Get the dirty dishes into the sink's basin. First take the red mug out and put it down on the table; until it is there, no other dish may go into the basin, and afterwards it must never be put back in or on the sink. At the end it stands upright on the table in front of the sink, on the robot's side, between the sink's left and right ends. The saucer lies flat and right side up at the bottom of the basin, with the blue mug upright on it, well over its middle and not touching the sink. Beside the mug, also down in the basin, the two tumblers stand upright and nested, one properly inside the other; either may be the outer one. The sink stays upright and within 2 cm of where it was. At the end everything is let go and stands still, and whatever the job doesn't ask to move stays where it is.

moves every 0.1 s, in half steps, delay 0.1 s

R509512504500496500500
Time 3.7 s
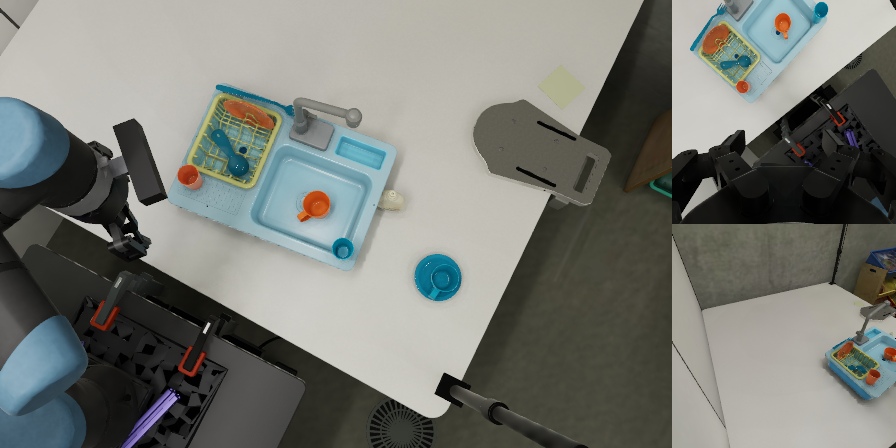C579 R428688289502600500538499408085

R520524507500492500500
R544558516500484500500
R563582521498478501500
R583612530499470503500
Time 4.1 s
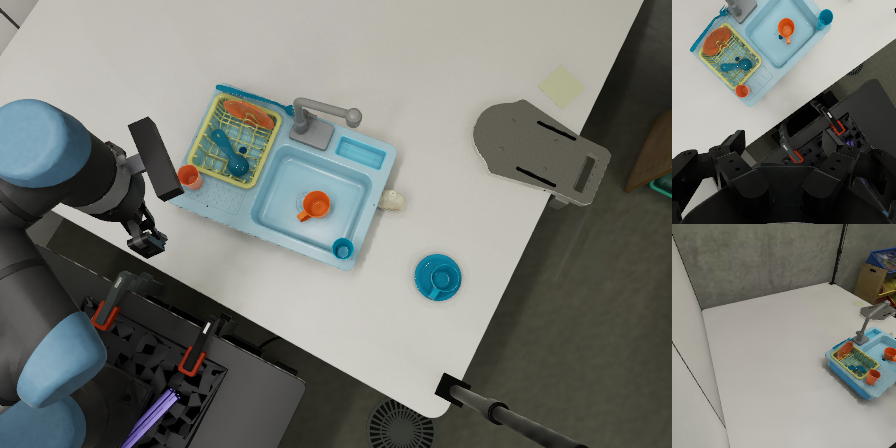C579 R434694291503600500544499410085

R593622531499466503500
R596630534499464503500
R596630534498464501500
R596630534498464504500
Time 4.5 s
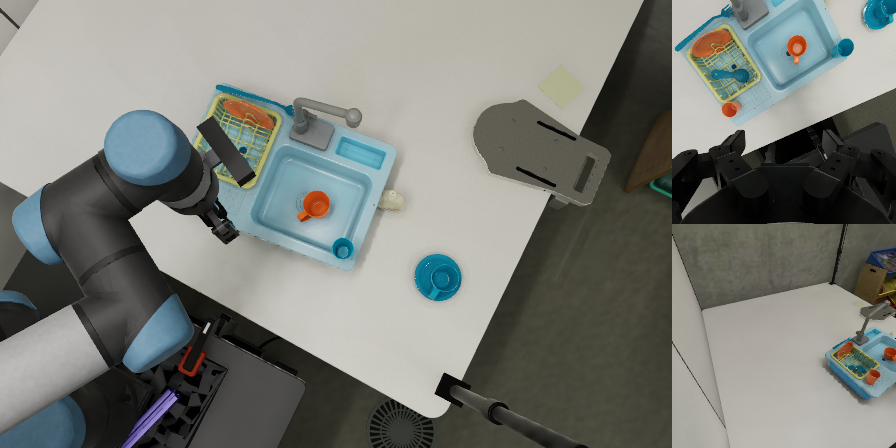C579 R452715298502600501562499422085

R595630532498464504500
R595630532499464503500
R596628534499464503500
R596628534499464503500
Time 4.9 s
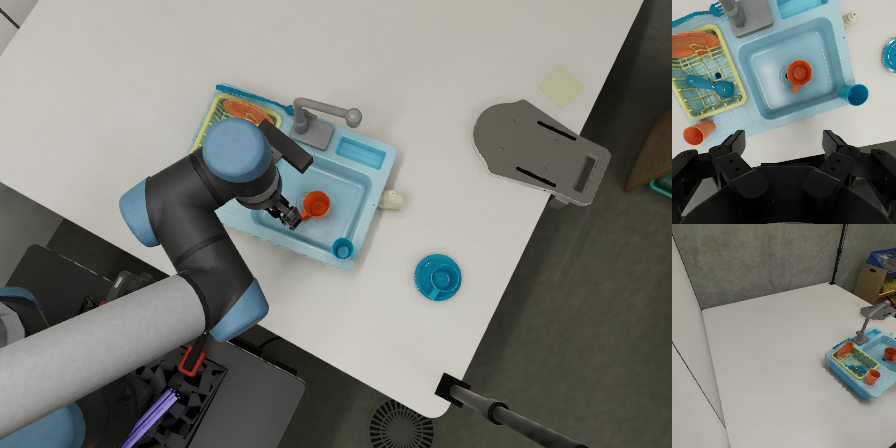C579 R470739304501600500579499438085

R596628534499464503500
R579616528500470500500
R567604523498474501500
R538574513498484501500
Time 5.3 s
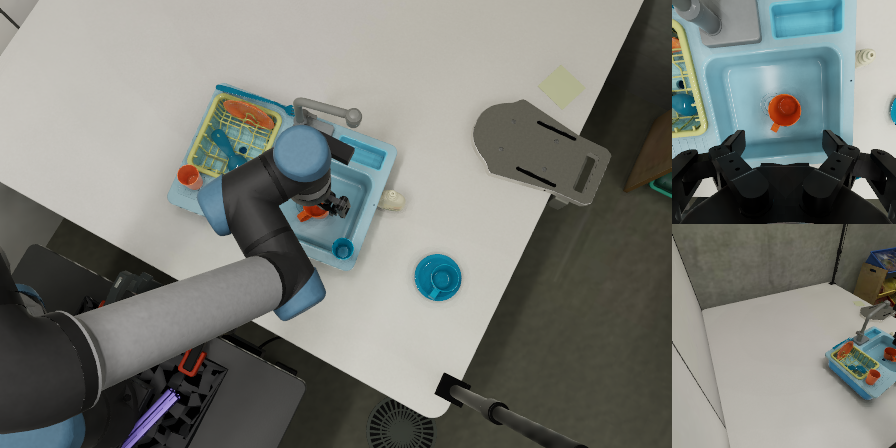C579 R486760310501600500590500456085

R523552507499490503500
R504524500
R502512499
R499504498
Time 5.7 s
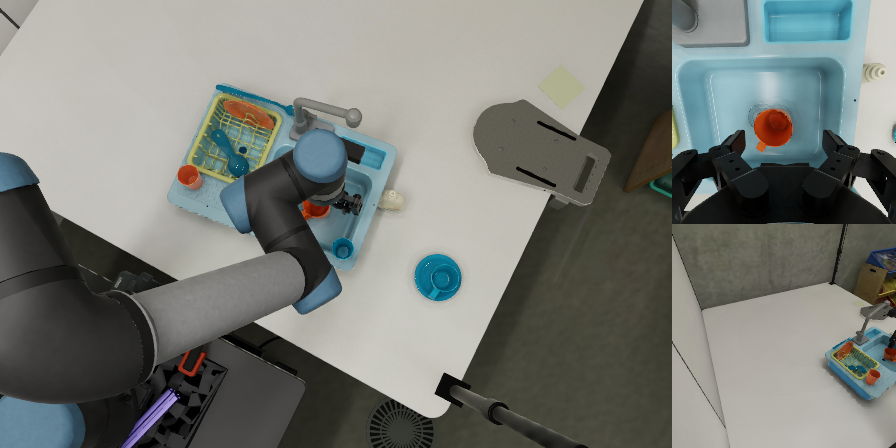C579 R491769312500600500592500462085

R496504498
R496504498
R496504498
R499504498
R499502498
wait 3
R494506501500500500491
R488514503500500500491
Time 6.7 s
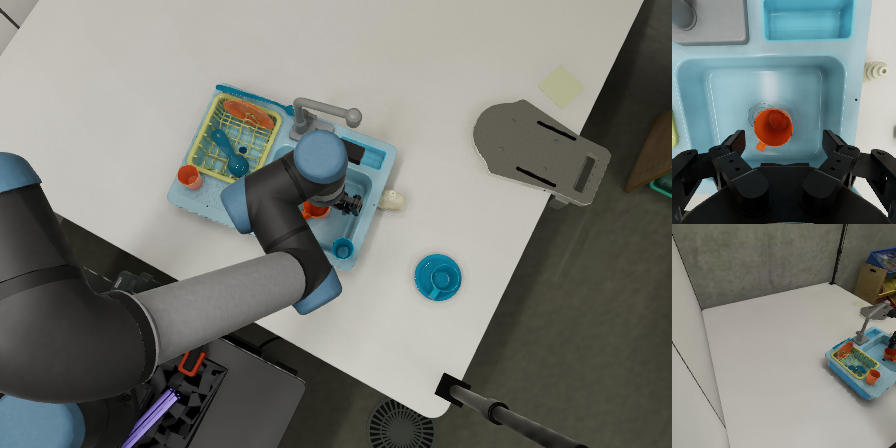C579 R491769312500600500592500462085

R481530504500500500491
R480544505
R483550503
R489548502
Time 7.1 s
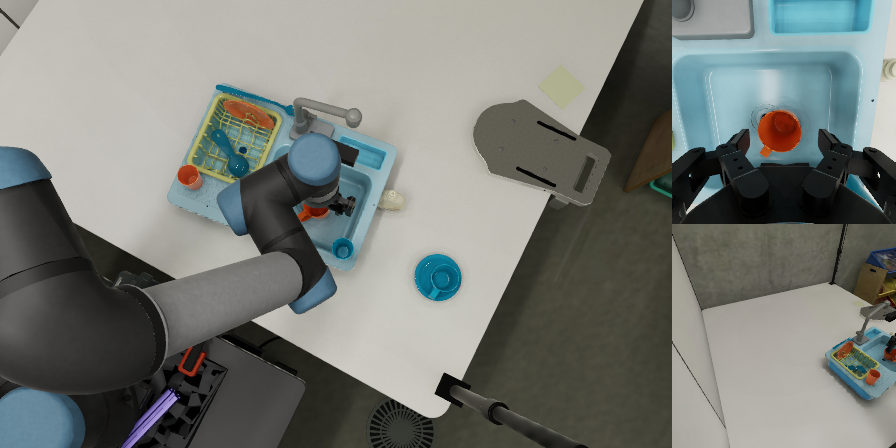C579 R488775312500600500592500462076

R496534500500500500460
R496522500500500500460
R496508500500500500460
R496504500500500500460
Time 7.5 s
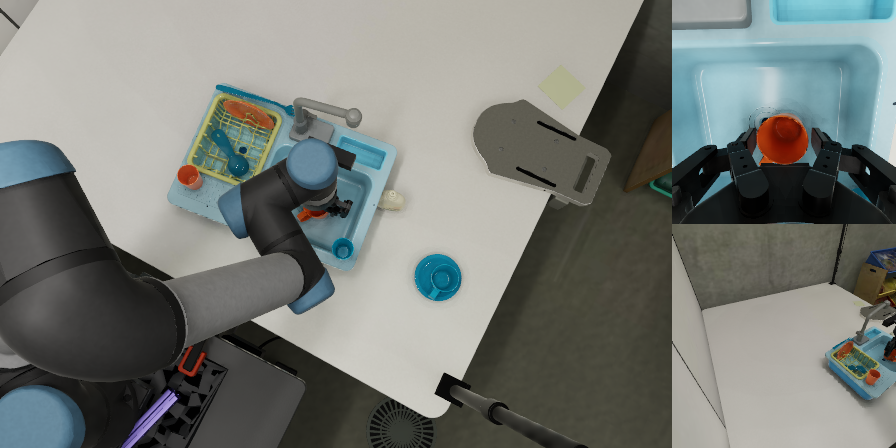C579 R488780312500600500592500462056

R498502501500500500460
R498502501500500500460
R498494501500500500460
R498488501
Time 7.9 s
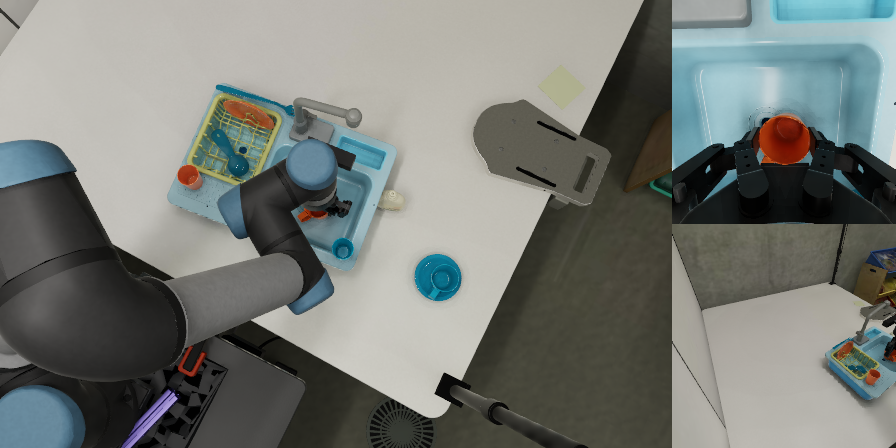C579 R487780312500600500592500462052

R498480501
R498476501
R498482501
R501490502
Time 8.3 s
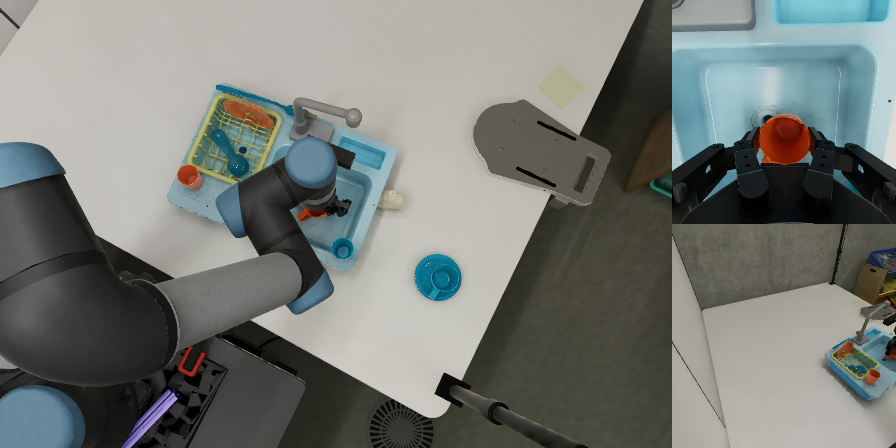C579 R487777312500600500592500462052

R501496502
R501496502
R501496502
R501496502
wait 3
R501486502
R500474500
R498450492
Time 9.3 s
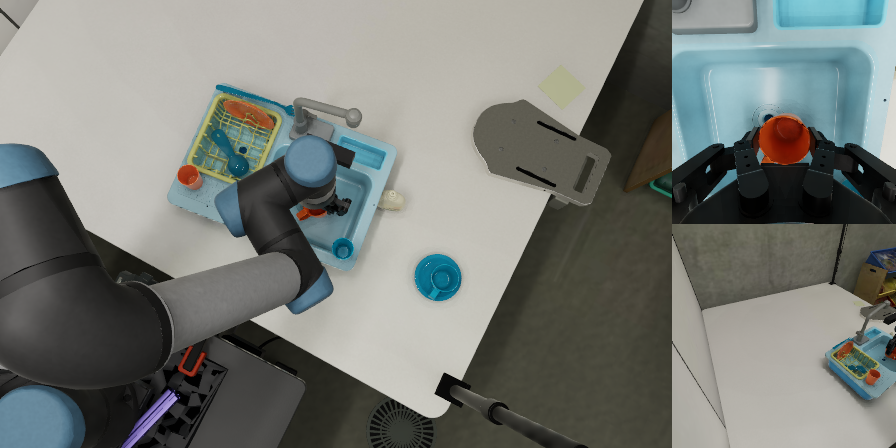C579 R487775312500600500592500462052

R495434484
R483434455
R472446428
R458474388
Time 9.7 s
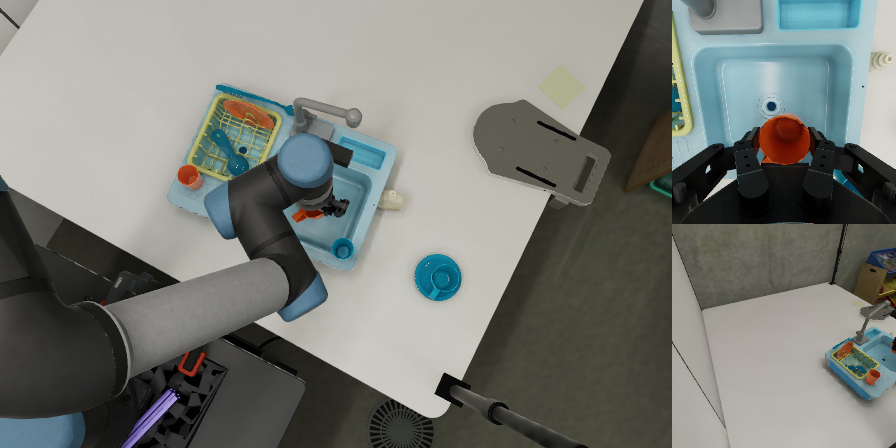C579 R485765307500600500592500462052

R450492367
R450514363
R454522374
R466548406
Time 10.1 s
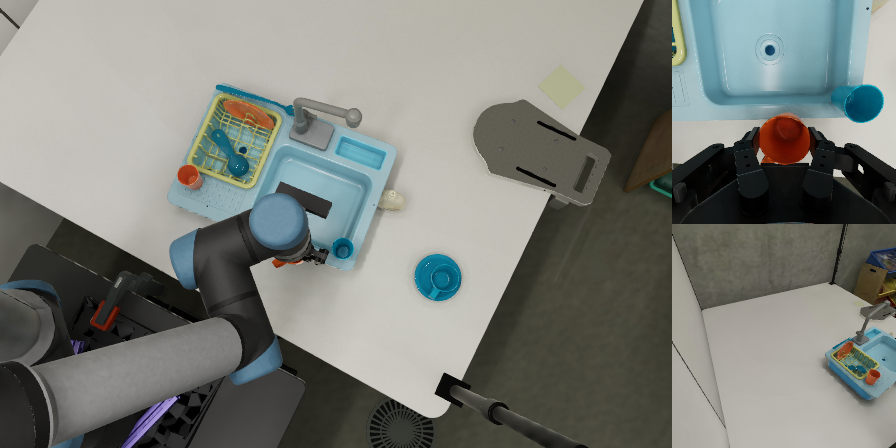C579 R476764284500600500592500462052

R474566432
R488590468
R494600485
R499590498
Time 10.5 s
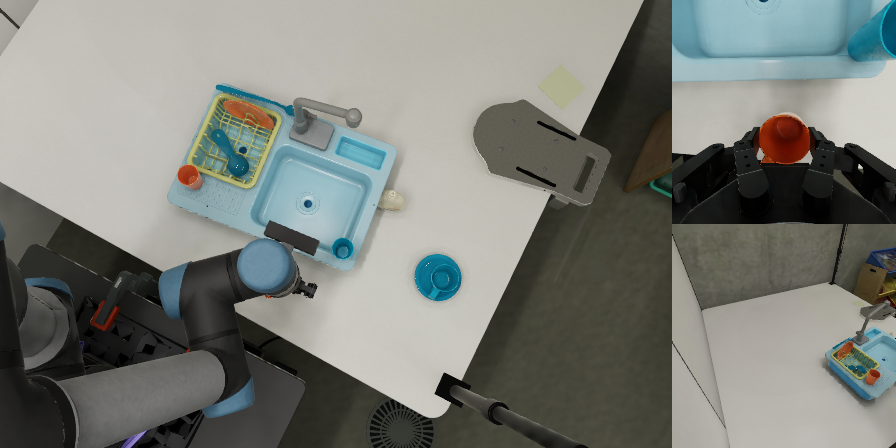C579 R472776273501600500592500462052

R496572498
R496542498
R496526498
R499510498498500501524
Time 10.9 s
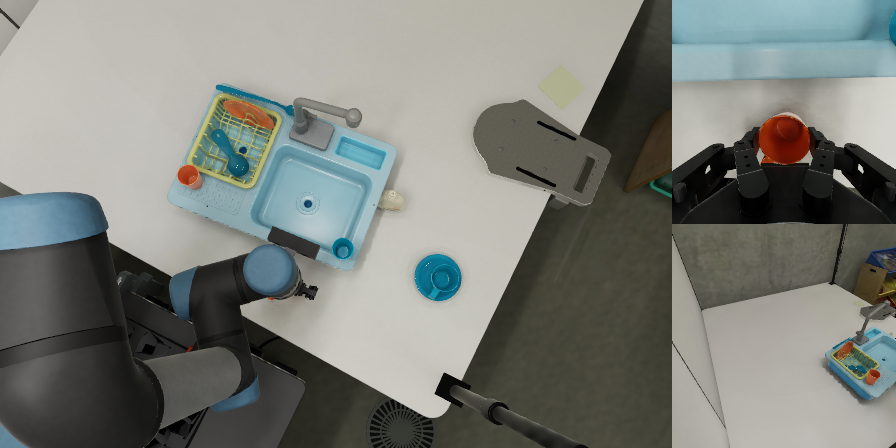C579 R472787273500600500592500462052

R499506498498500501524
R499504498500500500524
R499504498501500502519
R499504498501500502508
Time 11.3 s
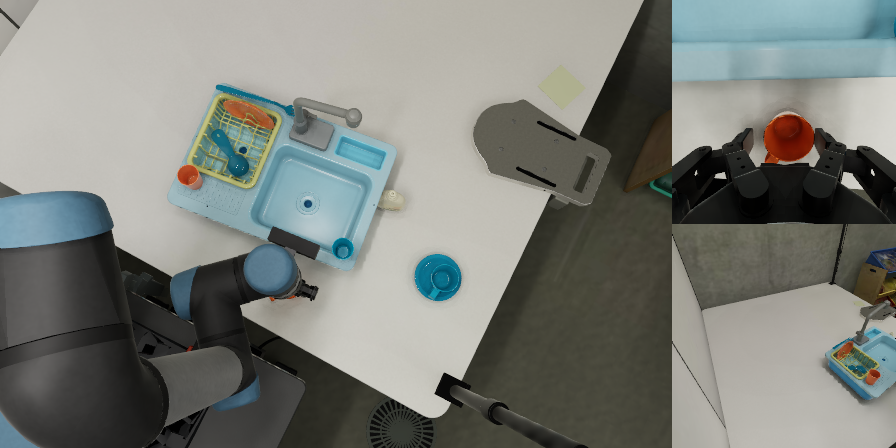C579 R472788273500600500592500462072

hold
hold
hold
hold
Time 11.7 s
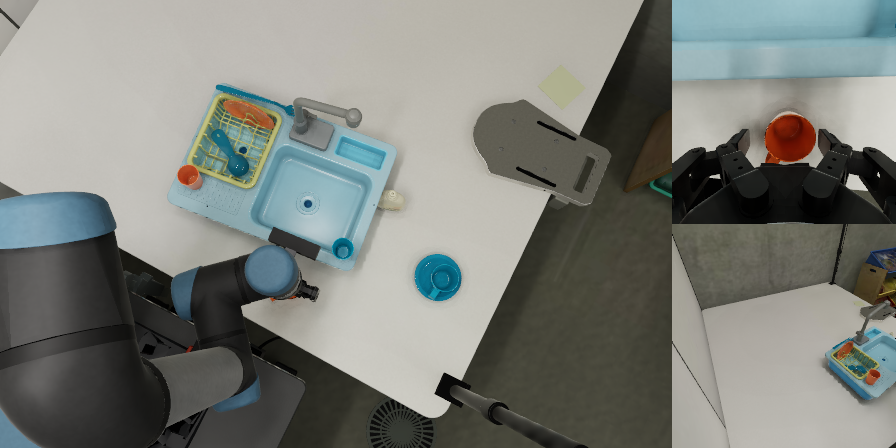C579 R472788273500600500592500462075

R500488500
R500476500
R521456497498492504500
R542448492496484509500
R586450484494466517460
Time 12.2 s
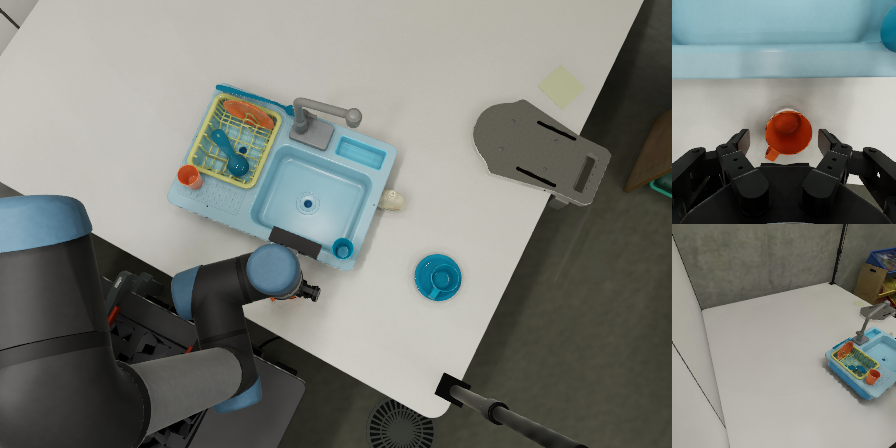C579 R474784273498600499593502464075

R613460480493454523460
R645474475489442529460
R652482474489438532460
R658490481488434535467
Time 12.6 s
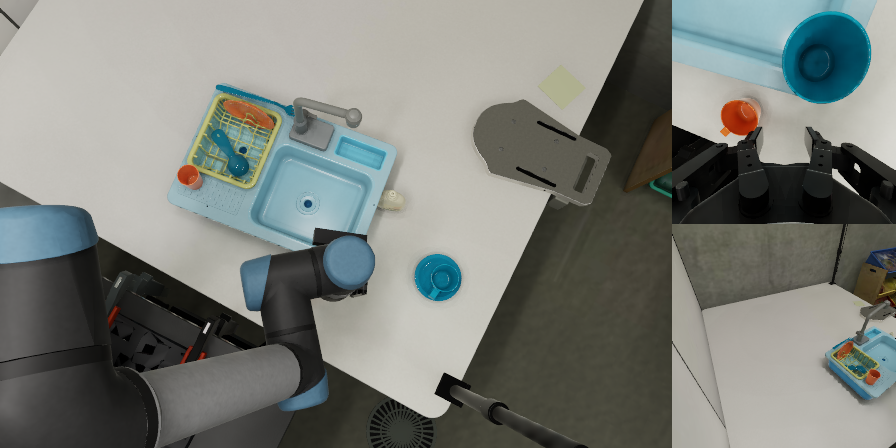C579 R494777269483598491598516493041

R656490490489434537480
R651490516486434536492
R645488538488436535500
R639490567488436535500
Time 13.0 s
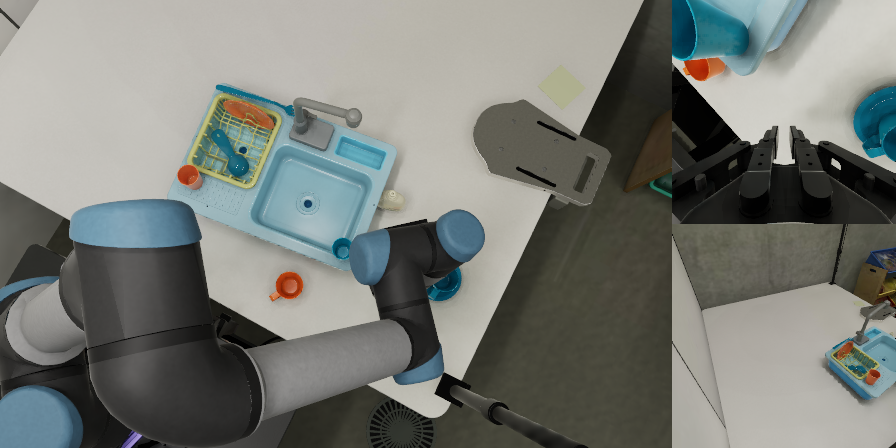C579 R523775269468591473587539531014

R636490578489436537500
R629498582488436535500
R623502579489440532500
R597518563491452524500
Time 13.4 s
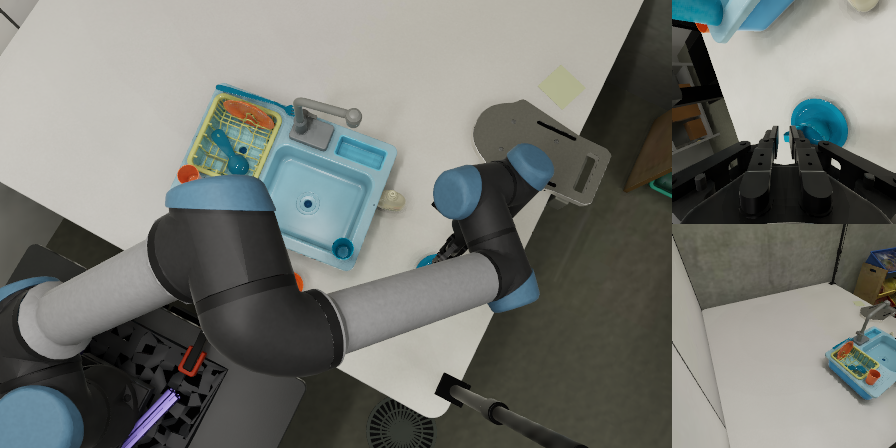C579 R548773282464580452557559557014

R572530548494464517500
R537534524497482511500
R517532513499492505500
R502518503
